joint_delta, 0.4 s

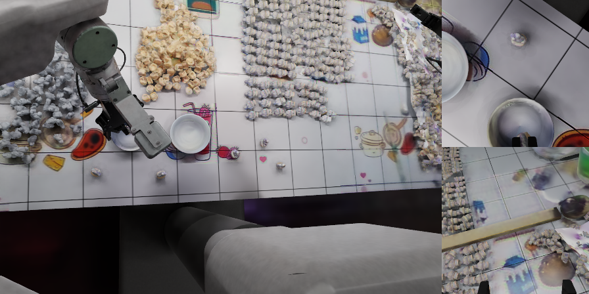R joints 2 44 8 -106 67 49 -33, 517 -466 228, 80 -22 -56, -27 -96 -1, 70. L joints -97 56 129 -104 -12 -16 -61, 275 210 75, -30 -23 -93, -60 80 -1, 7. Camera 146 212 699, 13 -30 -94, -5 -95 30

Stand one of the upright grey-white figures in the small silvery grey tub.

L497494501521517449490496
